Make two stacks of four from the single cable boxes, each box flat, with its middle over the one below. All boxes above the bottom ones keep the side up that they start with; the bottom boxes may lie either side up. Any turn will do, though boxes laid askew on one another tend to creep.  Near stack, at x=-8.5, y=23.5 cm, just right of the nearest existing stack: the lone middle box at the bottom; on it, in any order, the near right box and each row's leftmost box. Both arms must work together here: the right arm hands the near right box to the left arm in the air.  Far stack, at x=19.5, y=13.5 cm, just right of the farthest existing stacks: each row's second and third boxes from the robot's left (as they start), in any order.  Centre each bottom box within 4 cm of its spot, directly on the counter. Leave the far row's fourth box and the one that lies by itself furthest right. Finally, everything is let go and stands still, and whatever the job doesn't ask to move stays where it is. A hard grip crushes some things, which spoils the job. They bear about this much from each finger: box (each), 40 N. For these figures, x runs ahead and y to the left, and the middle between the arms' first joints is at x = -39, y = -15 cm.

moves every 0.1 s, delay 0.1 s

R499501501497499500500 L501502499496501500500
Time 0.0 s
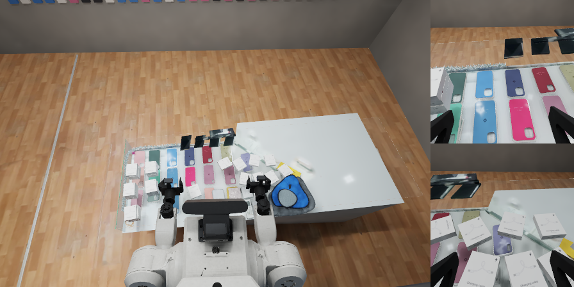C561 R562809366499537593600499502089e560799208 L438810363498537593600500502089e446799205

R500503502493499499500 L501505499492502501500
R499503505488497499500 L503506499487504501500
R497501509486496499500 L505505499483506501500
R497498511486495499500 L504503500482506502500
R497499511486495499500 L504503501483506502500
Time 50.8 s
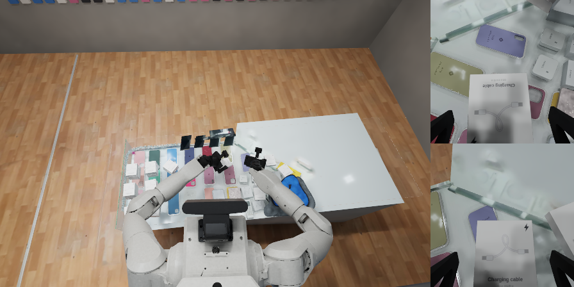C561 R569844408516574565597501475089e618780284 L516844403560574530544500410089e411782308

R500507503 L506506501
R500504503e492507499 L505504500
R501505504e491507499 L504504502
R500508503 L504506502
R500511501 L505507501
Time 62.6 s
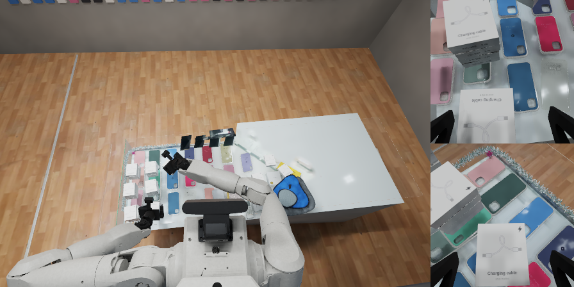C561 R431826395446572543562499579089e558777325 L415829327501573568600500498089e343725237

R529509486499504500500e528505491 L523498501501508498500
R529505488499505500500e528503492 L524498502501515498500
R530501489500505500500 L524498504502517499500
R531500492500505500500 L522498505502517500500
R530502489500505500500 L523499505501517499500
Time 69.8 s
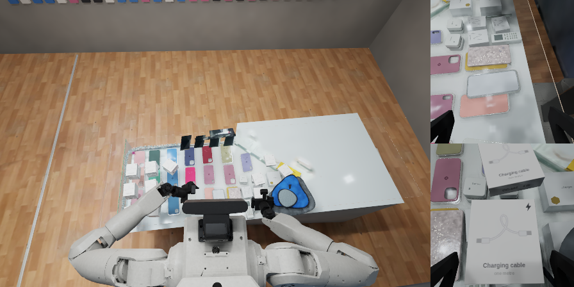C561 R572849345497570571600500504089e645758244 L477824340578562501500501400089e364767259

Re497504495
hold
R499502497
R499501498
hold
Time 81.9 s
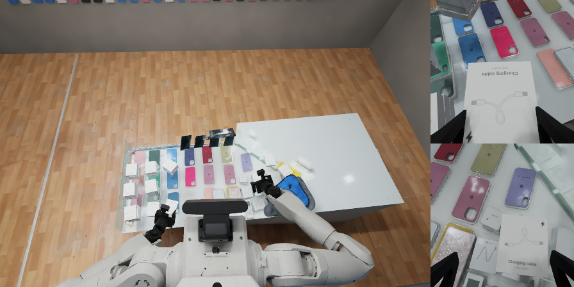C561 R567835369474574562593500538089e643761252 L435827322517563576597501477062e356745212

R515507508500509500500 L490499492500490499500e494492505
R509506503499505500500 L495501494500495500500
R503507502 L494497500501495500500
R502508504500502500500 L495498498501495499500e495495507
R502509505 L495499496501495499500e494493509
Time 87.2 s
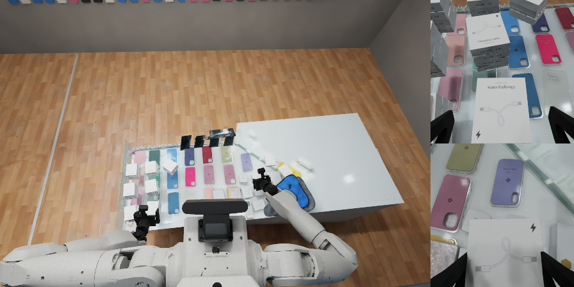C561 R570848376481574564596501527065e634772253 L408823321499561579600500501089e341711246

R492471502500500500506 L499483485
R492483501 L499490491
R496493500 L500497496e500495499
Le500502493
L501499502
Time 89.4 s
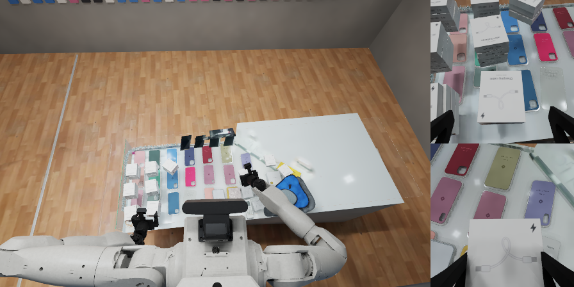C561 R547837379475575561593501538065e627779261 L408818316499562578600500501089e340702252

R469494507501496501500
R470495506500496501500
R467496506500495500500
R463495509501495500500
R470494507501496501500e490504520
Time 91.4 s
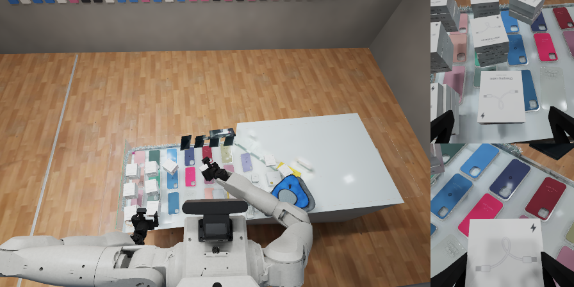C561 R486832387457575550577501564065e597788296 L408818316499562578600500501089e340702252

R469497503500496500500e485495522
R467494502500496501500e485493524
R466493507501495500500
R466491515502495500500
R473493509501496500500
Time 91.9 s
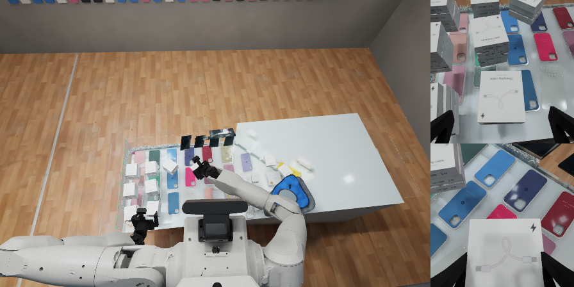C561 R470831390454575547571500570065e587786306 L408818316499562578600500501089e340702252

R468494504500496501500
R465495504500495501500e480490524
R461498504500494500500e477487527
R471494505501496500500
R471486513503497501500
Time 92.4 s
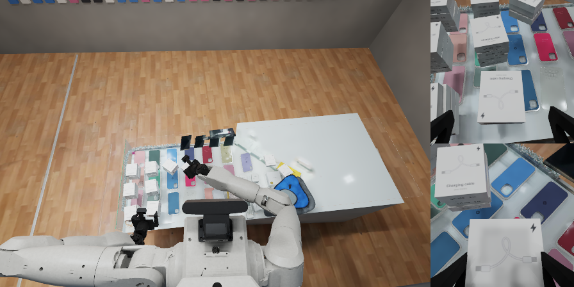C561 R456832389450576541565502576065e578783315 L408818316499562578600500501089e340702252

R466491509502495501500
R462497507501494500500e472487523
R469495503500496500500e480487520
R468491505501497501500
R466493509501498501500
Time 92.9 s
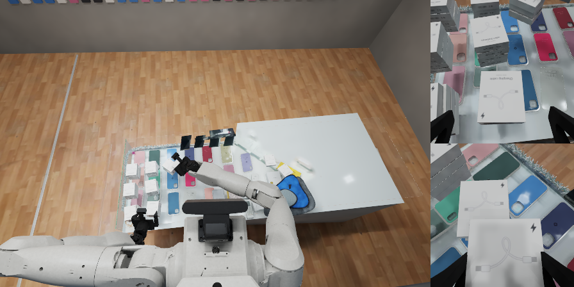C561 R439828392446575539560501580065e565778323 L408818316499562578600500501089e340702252

R466498509501498500500
R469499501500497500500
R473501499
R480505503e483493508
R485507504e486493507
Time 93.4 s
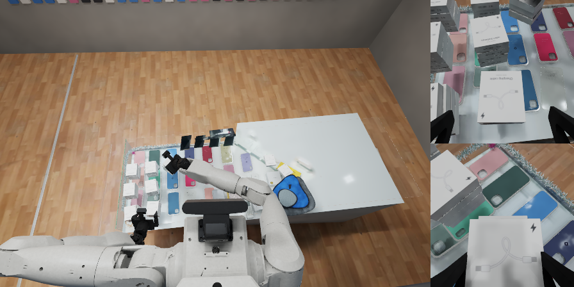C561 R426830394445575538558501582065e554776326 L408818316499562578600500501089e340702252

R490503503
R494502503
R497506501
R499507501
R498508499
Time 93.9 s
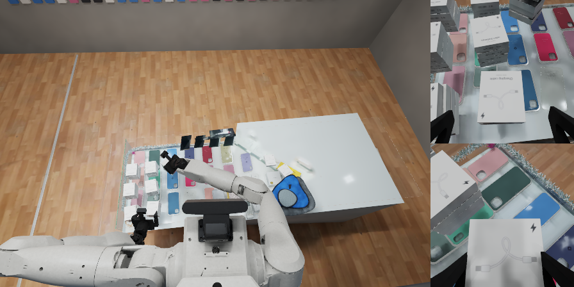C561 R425832395446575538558500581065e550775327 L408818316499562578600500501089e340702252

R498507499e499497503
R498507499e499496503
R498505499
hold
hold
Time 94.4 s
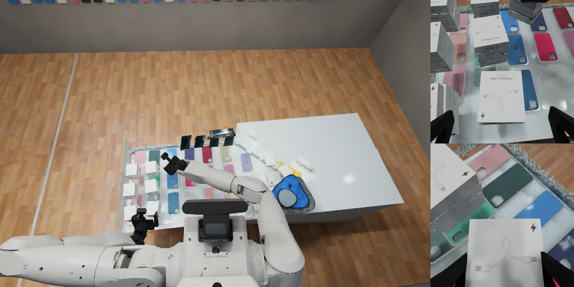C561 R424836395446575538558500582065e550774328 L408818316499562578600500501089e340702252

hold
hold
R500499500501500500526
R500499500501500500526
R500500500500500500516
hold
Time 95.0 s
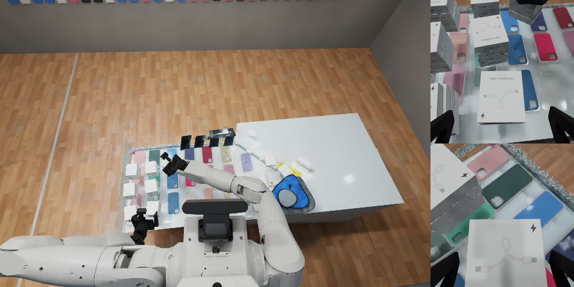C561 R424836395446575538558500581088e550774328 L408818316499562578600500501089e340702252

R500488500
R500477499
R503471497
R507471497
R516478494e522492507
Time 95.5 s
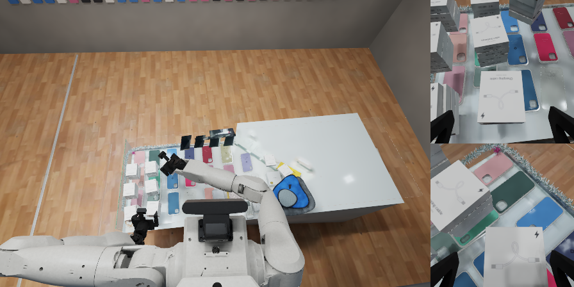C561 R423825392444574538557501582089e553773329 L408818316499562578600500501089e340702252

R521484491e526492506
R516491496
R507496501
R504501502
hold
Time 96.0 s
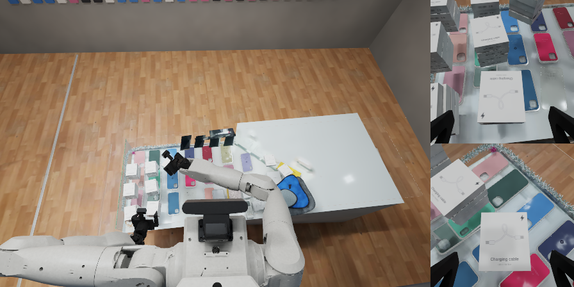C561 R430822391446575539558500582089e560771331 L408818316499562578600500501089e340702252

hold
hold
hold
hold
hold
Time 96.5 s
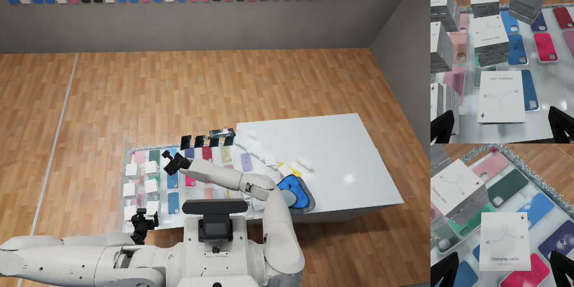C561 R429821391446575538558500582089e560771331 L408818316499562578600500501089e340702252

hold
hold
hold
hold
hold
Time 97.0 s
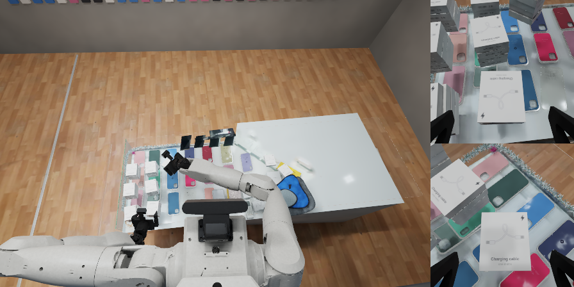C561 R429821391446575538558500582089e560771331 L408818316499562578600500501089e340702252

hold
hold
hold
hold
hold
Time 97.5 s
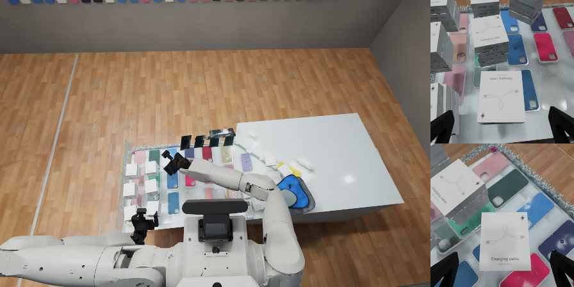C561 R429821391446575538558500582089e560771331 L408818316499562578600500501089e340702252

done
